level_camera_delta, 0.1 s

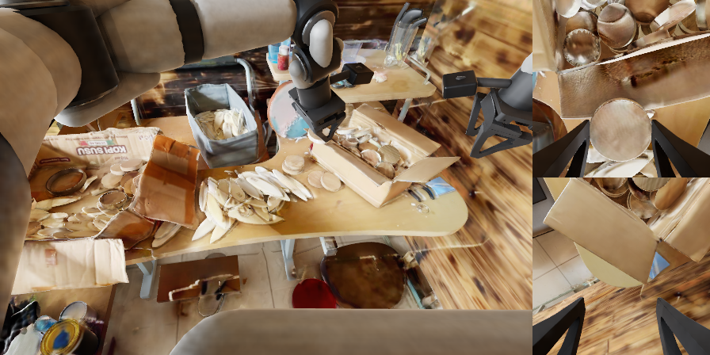R 381 287 377, -7 99 13, 33 -10 94, 58. L 119 322 457, 30 93 21, 40 8 -91, 49. Base. Camera 483, 1 71 70, 100 -1 0

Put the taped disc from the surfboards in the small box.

R500500500500500500501 L521500502500501500456 B500500499
